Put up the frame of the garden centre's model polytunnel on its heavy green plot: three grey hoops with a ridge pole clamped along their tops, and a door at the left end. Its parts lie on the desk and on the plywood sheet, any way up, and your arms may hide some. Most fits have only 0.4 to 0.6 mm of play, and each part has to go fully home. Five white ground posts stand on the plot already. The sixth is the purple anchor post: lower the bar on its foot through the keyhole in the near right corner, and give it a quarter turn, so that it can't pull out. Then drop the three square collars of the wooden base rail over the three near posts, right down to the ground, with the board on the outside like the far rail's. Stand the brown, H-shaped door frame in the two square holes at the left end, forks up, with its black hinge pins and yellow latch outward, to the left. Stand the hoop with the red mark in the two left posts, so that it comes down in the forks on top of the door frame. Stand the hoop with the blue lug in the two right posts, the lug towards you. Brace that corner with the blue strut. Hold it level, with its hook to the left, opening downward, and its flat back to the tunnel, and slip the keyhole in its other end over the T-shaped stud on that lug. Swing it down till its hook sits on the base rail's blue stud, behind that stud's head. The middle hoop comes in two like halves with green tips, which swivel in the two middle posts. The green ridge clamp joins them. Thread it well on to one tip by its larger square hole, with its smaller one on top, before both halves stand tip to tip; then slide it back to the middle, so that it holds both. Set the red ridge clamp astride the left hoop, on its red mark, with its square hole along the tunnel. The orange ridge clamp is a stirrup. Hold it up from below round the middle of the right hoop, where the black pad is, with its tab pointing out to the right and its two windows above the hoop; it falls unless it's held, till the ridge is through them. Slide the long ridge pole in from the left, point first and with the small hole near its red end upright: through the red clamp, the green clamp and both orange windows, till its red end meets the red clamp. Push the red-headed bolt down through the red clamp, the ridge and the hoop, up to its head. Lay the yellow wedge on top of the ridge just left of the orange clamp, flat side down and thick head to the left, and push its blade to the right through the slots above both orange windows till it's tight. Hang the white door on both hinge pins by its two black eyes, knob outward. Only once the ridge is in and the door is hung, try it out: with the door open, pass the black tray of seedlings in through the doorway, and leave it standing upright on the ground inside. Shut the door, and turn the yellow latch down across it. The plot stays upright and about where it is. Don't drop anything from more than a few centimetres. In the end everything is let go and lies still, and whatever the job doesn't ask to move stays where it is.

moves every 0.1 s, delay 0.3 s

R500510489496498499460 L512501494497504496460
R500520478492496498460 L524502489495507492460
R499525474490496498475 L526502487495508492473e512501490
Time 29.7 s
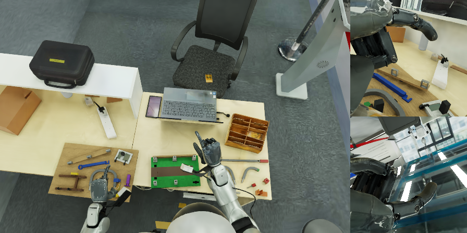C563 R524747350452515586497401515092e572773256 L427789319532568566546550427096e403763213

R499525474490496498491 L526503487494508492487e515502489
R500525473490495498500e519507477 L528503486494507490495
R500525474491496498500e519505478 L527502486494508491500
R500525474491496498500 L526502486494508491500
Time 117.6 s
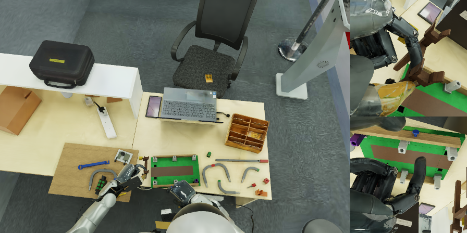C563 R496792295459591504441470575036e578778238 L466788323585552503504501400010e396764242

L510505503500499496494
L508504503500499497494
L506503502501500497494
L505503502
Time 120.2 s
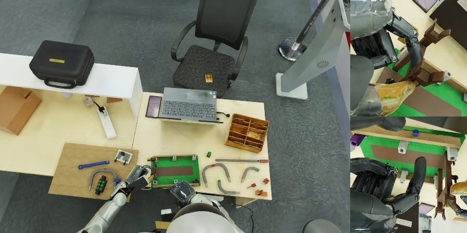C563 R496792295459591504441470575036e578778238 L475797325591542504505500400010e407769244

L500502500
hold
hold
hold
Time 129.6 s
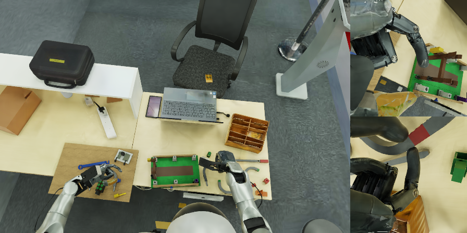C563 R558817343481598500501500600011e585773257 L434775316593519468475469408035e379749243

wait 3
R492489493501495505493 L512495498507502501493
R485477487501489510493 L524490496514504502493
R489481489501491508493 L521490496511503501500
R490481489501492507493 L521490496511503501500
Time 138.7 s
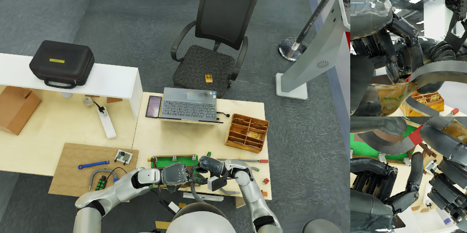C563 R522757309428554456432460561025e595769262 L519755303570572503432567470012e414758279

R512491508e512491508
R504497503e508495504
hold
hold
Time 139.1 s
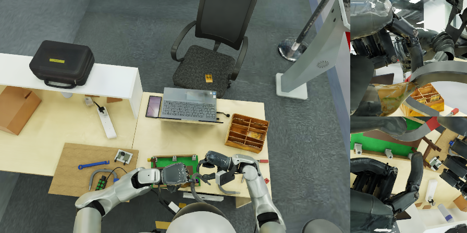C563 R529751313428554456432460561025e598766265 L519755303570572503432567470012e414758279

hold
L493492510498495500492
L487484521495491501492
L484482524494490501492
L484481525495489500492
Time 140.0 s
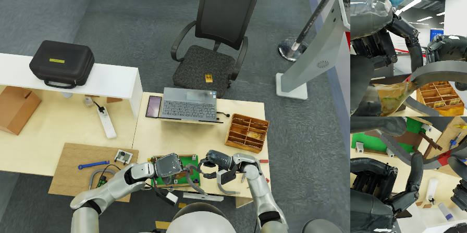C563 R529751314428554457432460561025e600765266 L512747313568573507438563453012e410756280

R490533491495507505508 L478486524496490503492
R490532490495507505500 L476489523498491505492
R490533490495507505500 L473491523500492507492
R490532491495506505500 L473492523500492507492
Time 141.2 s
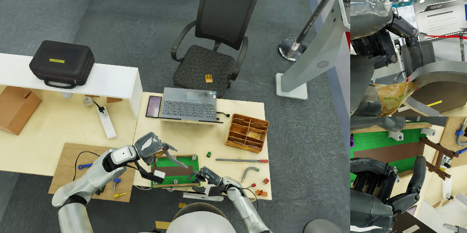C563 R520783308410534474460459582035e593776243 L490740334544587523437549439012e398742285

Re507498503 L494517498509509513492
L494517498509509513492
L493518498509509513492
L492520498509509513492
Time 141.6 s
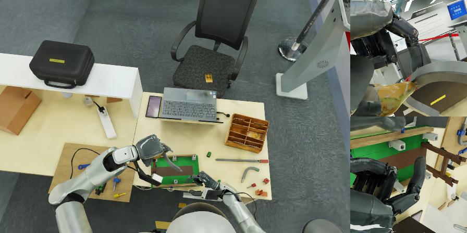C563 R518789306408530476465461585035e591777240 L488746333533590529424543452012e396739287

L490523498508509513492
L487526498508509513492
L485529499507509513492
Re507498503 L484530499507509514492
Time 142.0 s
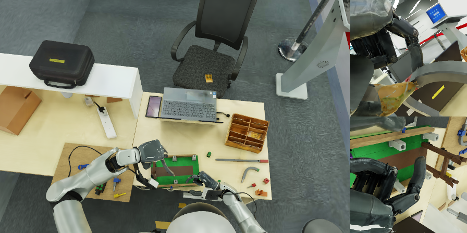C563 R518789306408530476465461585035e591777241 L485755332520591536411532468012e395735288

Re508498503 L485529499507509514492e496489503
L487526499506508512492e497491503
L490516501505505508492
L494514500503503505492
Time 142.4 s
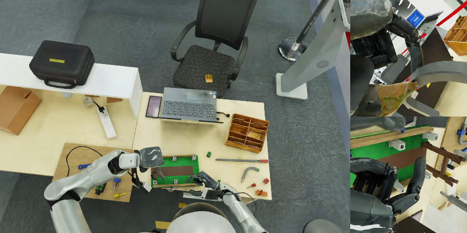C563 R518789306408530476466461585035e592776242 L479768330507590544403515484012e393733288

L495515500502503503492
L496514500501502503492
L497512499500502503492
L499510499
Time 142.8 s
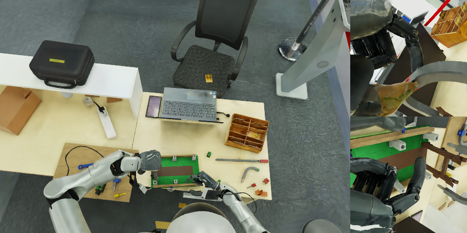C563 R518789306408530476465461585035e593776242 L476776330501587549401506492012e393732288

Re507498503 L500508499501501501492
Re507498503 L500507499
L500506499501501501492
L499506499
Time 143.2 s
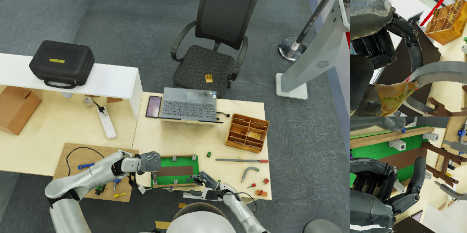C563 R518789306408530476465461585035e593776242 L474780331499587550400502494012e393733288

L499506499500501501492
L499505500
L500503499
hold
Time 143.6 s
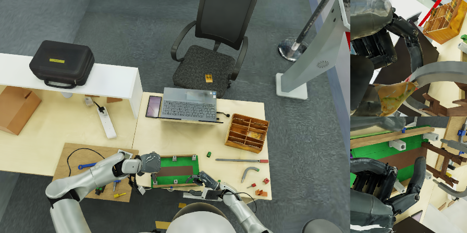C563 R518789306408530476465461585035e595776243 L474783330498586551400501495012e393733288

hold
hold
hold
L501502499
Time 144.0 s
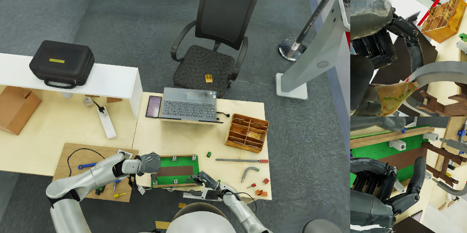C563 R518789306408530476465461585035e595776243 L474784330498586551400500495012e393734288

L502504499501500499492
L501505500
L500506500
L500506500
L500505500
L500505500
L500505500
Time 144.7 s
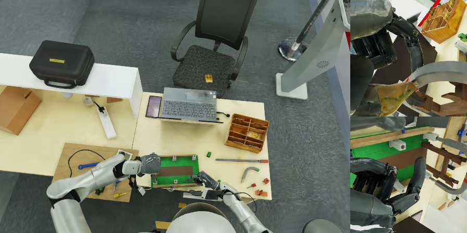C563 R518789306408530476465461585035e595776243 L474786330499586551400501495012e394735287

L500506500
L501505500
L501505500
L500505500
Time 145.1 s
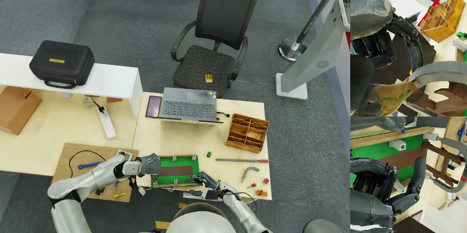C563 R518789306408530476465461585035e595776243 L474788330498586551400501495012e394735287

L500505500
L500504500
L501505500
L501506500
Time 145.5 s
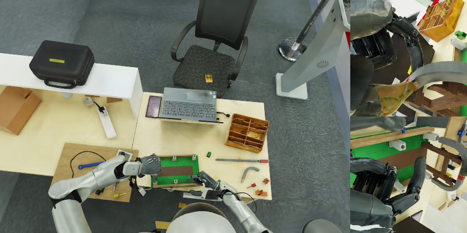C563 R518789306408530476465461585036e595776243 L474790330499586551400501495012e394736287

L500506500
L500504500
hold
hold
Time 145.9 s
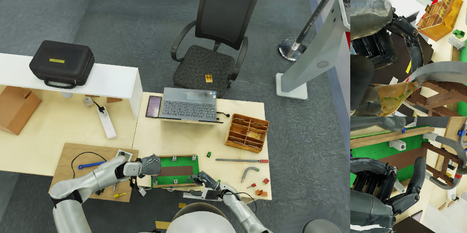C563 R518789306408530476465461585036e595776243 L474792330498586551400501495012e395737287

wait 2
L500501499500500500521
L500501499500500500521
L500501500500500501513
hold
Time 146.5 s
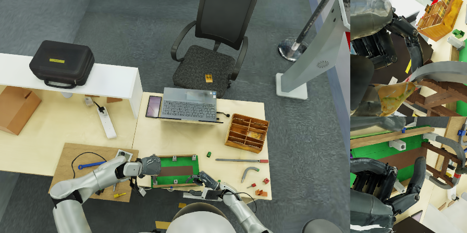C563 R518789306408530476465461585036e595776243 L474792330499586551400501495012e395737287

hold
hold
hold
hold
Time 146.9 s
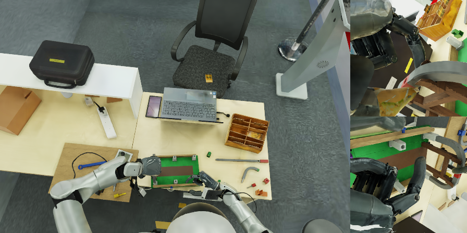C563 R518789306408530476465461585036e595776243 L474793330498586551400501495024e395737287

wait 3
L500488492
L500476485
L501472492499496495500
L501475501499492492500
L501484510498488491500
L502490514497486489500
L500494516496485489500
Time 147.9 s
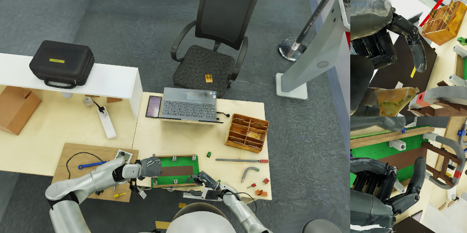C563 R518789306408530476465461585036e595776243 L475784327500586551400505492024e392735286

L499495516496486489500
L496496517496485489500e500514490
L494497516496485489500e500514489
L491501514495485490500
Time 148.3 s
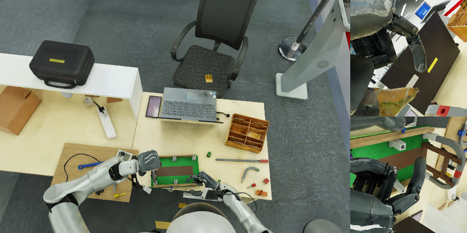C563 R518789306408530476465461585036e595776243 L476779333503588548406519472024e391737284

L489500515495485490500
L486501515495485490500
L483503515495484491500
L479505514494484492500
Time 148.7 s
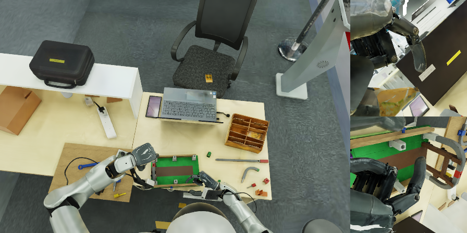C563 R518789306408530476465461585036e595776243 L473776340507589545418531451024e391741280

L477506512494484492500
L474508512495483492500
L473509511494484492500
L470512508494484492500
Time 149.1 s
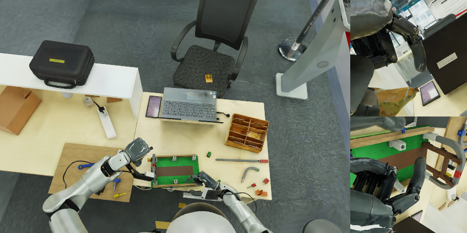C563 R518789306408530476465461585036e595776243 L466777347509591540436536432024e390744277

L468513507494483493500
L466516504493483494500
L465515503493483494500
L477511500496490496500
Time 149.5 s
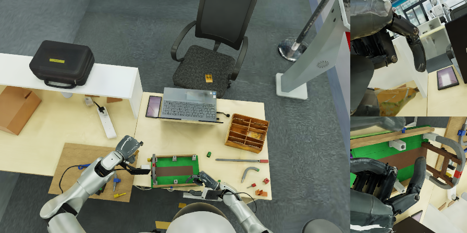C563 R518789306408530476465461585036e595776243 L455779352512593536459537417024e388746272

L478511499496491497500
L471513500495487495500
L476511500496489497500
L477512496495490497500
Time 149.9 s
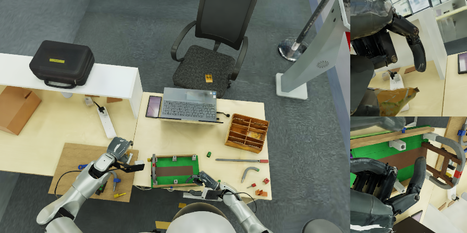C563 R518789306408530476465461585036e595776243 L444784353512594531478533408024e385747267

L471514494495488496500
L472514494496489498500e496504485
L472515493495489498500e497504485
L470518491494488496500
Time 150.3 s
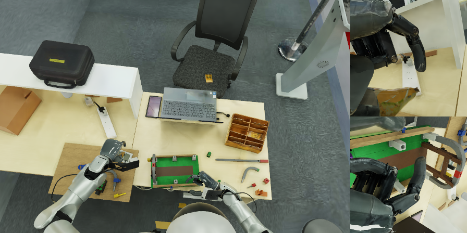C563 R518789306408530476465461585036e595776243 L434788353513595527495528404024e384747263

L473516491495489497500
L472515491495489497500
L470515489494488497500
L470515489495488498500
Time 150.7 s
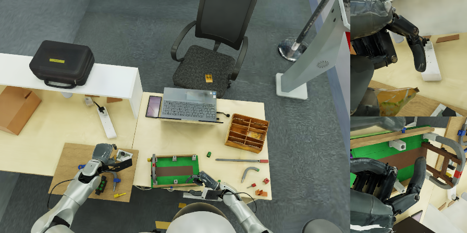C563 R518789306408530476465461585036e595776243 L423794350514596523512521403024e382748258

L472515487495489498500
L471516483495489498500
L469516481495488498500
L469517480494488498500
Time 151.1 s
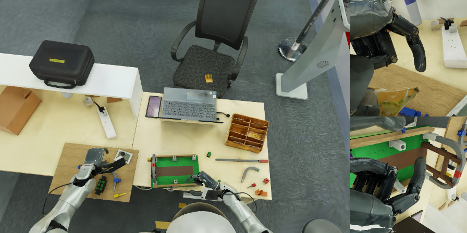C563 R518789306408530476465461585036e595776243 L412799347515597519528514405024e380748253

L470516481494489498500
L473514483495490498500
L480510488497493499500e500503489
L487512492498495500500e504507492
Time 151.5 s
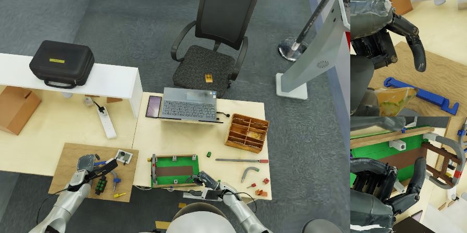C563 R518789306408530476465461585036e595776243 L401805340516598514544506410024e378747248

L493516492497496499500
L494515494498496499500
L494511496499497499500
L496509496499498499500
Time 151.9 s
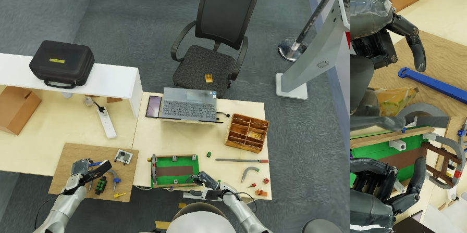C563 R518789306408530476465461585036e595776243 L393810336516598511552502415025e378748245

L496508497
L497507497499498499500
L498506497
L497505498499498500500
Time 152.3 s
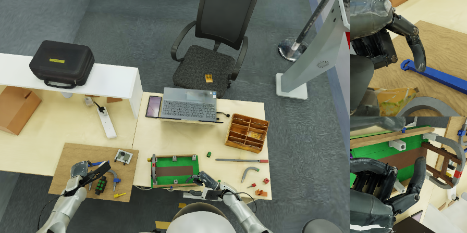C563 R518789306408530476465461585036e595776243 L391814334516598510555500416025e380749245

L497505498
L497505498500498500500
L498502499
hold
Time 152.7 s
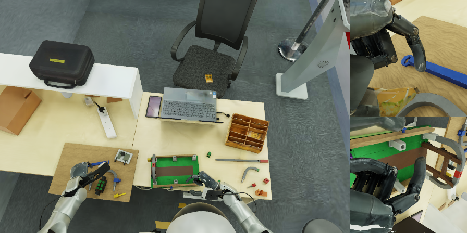C563 R518789306408530476465461585036e595776243 L390816334517598509556498417025e380750245

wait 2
L500503500
L501505500
L502506500
L502505501
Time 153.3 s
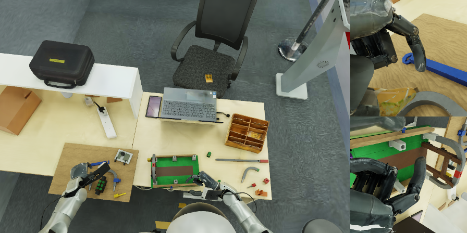C563 R518789306408530476465461585036e595776243 L390817333516598510557498418025e381751244

L501503501
L501503501
L501504501
L502505501
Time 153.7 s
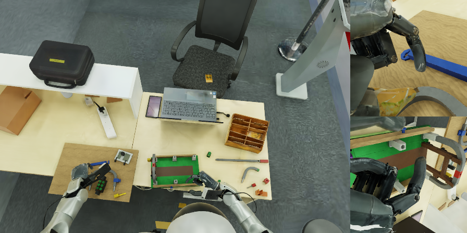C563 R518789306408530476465461585036e595776243 L390819333516598509558498418025e382752245

L502505501
L502503501
L501503501
L501504502
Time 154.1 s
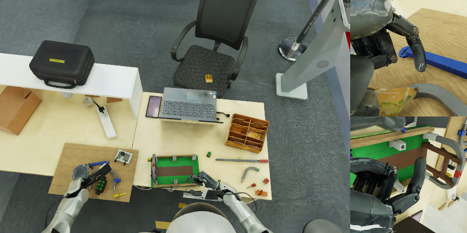C563 R518789306408530476465461585036e595776243 L391821333516598510558498418025e383753245

L502505501
L502504501
L501504501
L501503502
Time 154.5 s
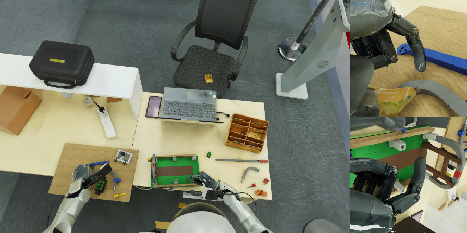C563 R518789306408530476465461585036e595776243 L391823333516598510558498418025e384754246

L501503502
L501503502
L501503501
L502503501
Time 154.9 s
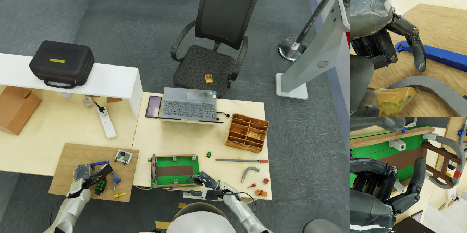C563 R518789306408530476465461585036e595776243 L391825333516598509558498418025e385755246

L501502501
hold
hold
hold
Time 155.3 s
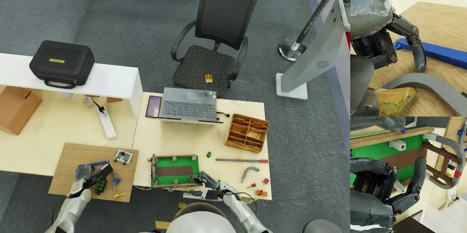C563 R518789306408530476465461585036e595776243 L392826333516598510558498418025e386755247

L500500501500500499473
L500500501500500499473
L500500500500499500492
L501500500500500500492
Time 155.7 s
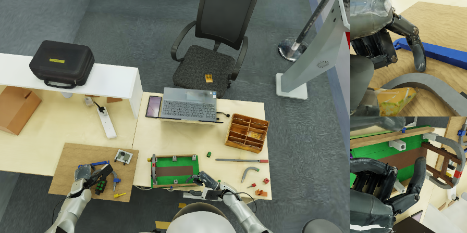C563 R518789306408530476465461585036e595776243 L392826334517598510558498418018e386755247

L501500500500500500492
hold
hold
hold
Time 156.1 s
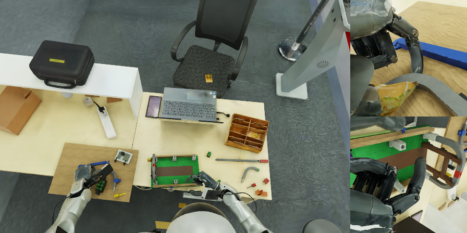C563 R518789306408530476465461585036e595776243 L392826334517598510558498418012e385755247

hold
L500477500
L500454500
L496467500
L495492498
L498501497
L499501498
hold
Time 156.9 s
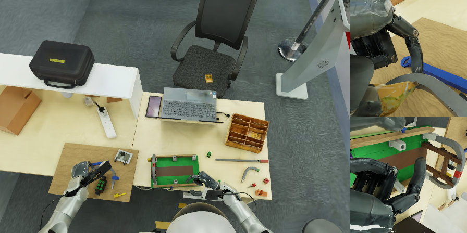C563 R518789306408530476465461585036e595776243 L392814334517598511558499418012e380750244

hold
hold
R496489500504500498492 L512493497499504496492
R492479501509499496492 L525486495499509493492
R491474501511498495500 L528482496500510493492
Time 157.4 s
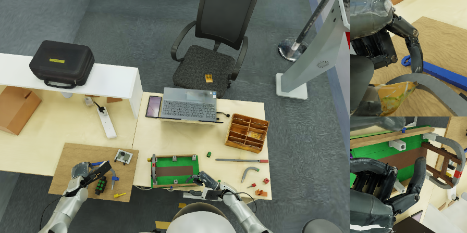C563 R518789306408530476465461585036e595775243 L392814334517598510558499418012e380750244

R491474502511499495500 L528483495500510493492
R490473502511499495500 L529482495500511493492
R490474502510498496500 L528483495500510493492
R490473502511498496500 L528482495500510493492
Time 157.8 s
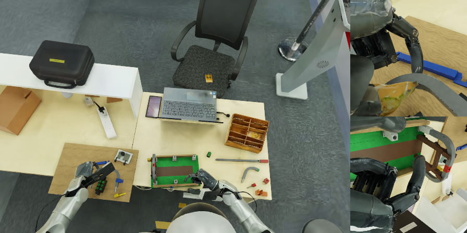C563 R515781306410539479462454580033e596775245 L402809332527596507548493412012e378748243

R490473501511498495500 L529482495499510492492
R490473501511498495500 L528482496500510492492
R490473502511498495500 L529481497501510493492
R490472502511498496500 L530481496500510493492
